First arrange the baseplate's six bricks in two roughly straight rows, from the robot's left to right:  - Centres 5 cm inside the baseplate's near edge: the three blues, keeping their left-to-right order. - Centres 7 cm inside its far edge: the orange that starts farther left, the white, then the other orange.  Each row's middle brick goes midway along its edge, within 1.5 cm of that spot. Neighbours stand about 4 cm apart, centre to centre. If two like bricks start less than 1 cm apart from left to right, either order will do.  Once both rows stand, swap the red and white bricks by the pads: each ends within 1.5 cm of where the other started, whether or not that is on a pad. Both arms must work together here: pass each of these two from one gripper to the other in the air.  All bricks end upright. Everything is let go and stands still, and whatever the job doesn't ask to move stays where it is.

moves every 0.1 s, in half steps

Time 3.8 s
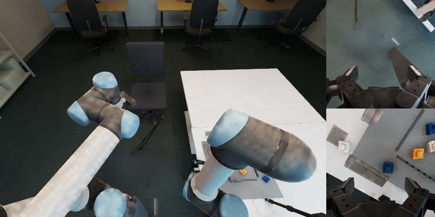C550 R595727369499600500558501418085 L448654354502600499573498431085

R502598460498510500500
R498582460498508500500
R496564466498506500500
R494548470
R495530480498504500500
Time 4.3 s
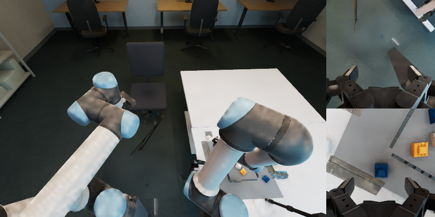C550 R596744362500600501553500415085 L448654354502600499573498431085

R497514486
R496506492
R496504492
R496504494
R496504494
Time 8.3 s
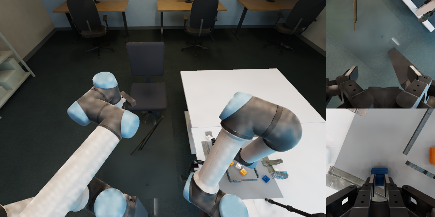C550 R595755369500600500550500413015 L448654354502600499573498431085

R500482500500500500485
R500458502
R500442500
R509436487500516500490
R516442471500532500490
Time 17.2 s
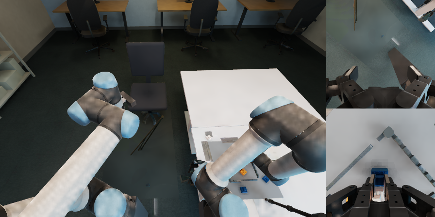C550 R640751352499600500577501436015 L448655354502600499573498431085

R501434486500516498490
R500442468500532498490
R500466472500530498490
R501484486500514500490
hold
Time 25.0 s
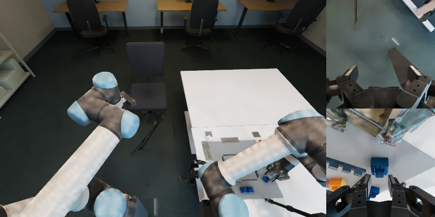C550 R670753323448577462558500419030 L448655354502600499573498431085

R500508500
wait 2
R500502500
hold
R500502500500500500470
R500500500500500500470
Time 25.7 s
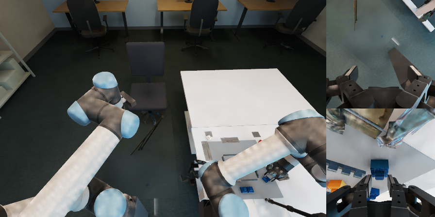C550 R670754323448577462558500419021 L448655354502600499573498431085

R500498500500500500472
R500498500500500500485
R500490500500500500485
R500480500500500500485
R500456500
R500440500
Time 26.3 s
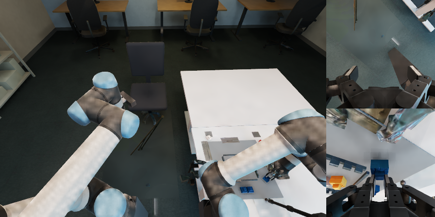C550 R670750323448576462558500419015 L448655354502600499573498431085

R489434491500484500490
R475442482500468500490
R479464485500470500490
R490482493502486498490
hold
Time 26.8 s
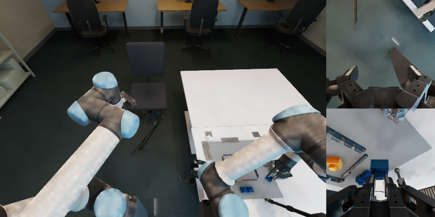C550 R667741320454577455569500428015 L448655354502600499573498431085

hold
hold
hold
R496502498500494500490
R485510491502478498490
R469520480504458498490
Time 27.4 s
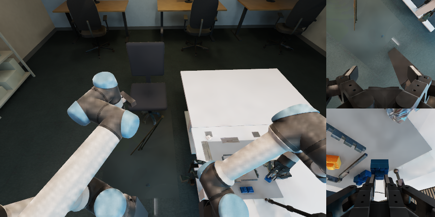C550 R665742319458577453575500433015 L448655354502600499573498431085

R454524471506438496490
R444520463504426498490
R438510458502420498490
R439500456498422500490
R444490459494430500490
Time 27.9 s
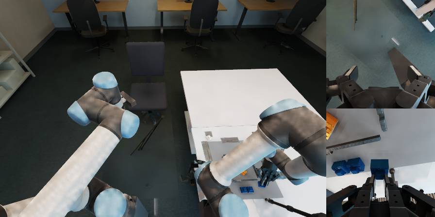C550 R653745310490579439599500484015 L448655354502600499573498431085

R454486465492444500490
R469488476494464500490
R485494489498484500490
R496498498
hold
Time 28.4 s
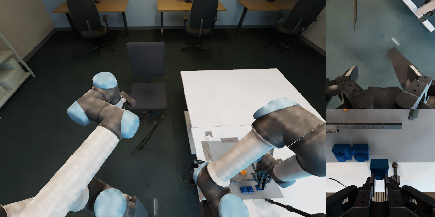C550 R648743307503577436600500505015 L448655354502600499573498431085

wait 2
R500510500
R500520500
R498528500
R498528500
R498528500
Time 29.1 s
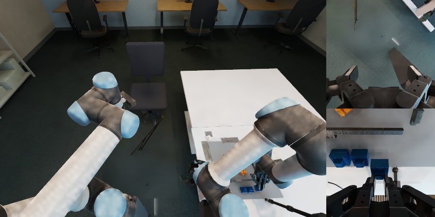C550 R648748307503577436600500505015 L448655354502600499573498431085

R500530500
R500530500
R500530500
R500520500
R500510500
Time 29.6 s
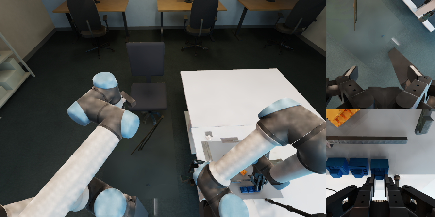C550 R647753307503577436600500505015 L448655354502600499573498431085

hold
R502502502
R502502502
R502502500500500500515
R500502500500500500515
R500500500500500500515
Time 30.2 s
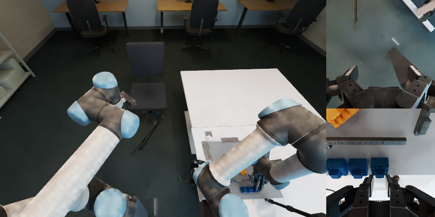C550 R648753307503577436600500505026 L448655354502600499573498431085

R498500500500500500508
R500488500
R500478500
R489460515508512496500
R478450529516526493500
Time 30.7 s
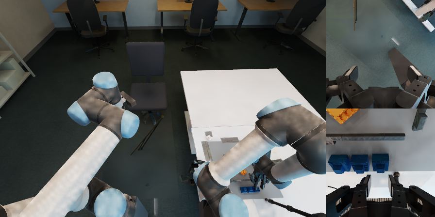C550 R647749308502578438600499501030 L448655354502600499573498431085

R480462527516522493500
R491484511508510496500
hold
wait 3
R498500504502502498500
R491504513506508494500
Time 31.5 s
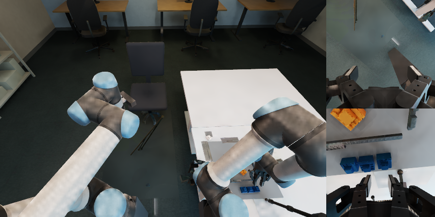C550 R645746311499582443600496493030 L448655354502600499573498431085

R480510531513518487500
R471516546521528481500
R462520562527536478500
R456520571534542476500
R449516581535546476500
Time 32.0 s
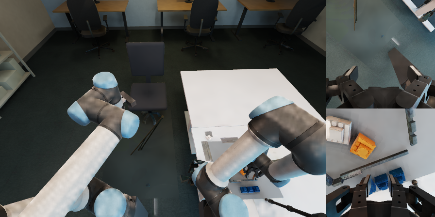C550 R637750323500591459593485467030 L448655354502600499573498431085

R445512585539548478500
R443508587539548484500
R441504585539548488500
R443498581537546492500
R448494573534540494500
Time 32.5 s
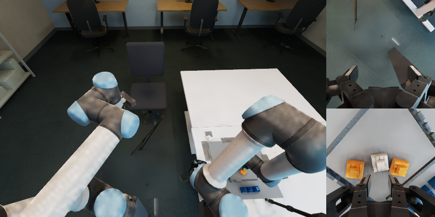C550 R625751341500599487572491432030 L448655354502600499573498431085

R454490559528534498500
R465490546522526499500
R476492529514516501500
R489498513506506500500
R496498504
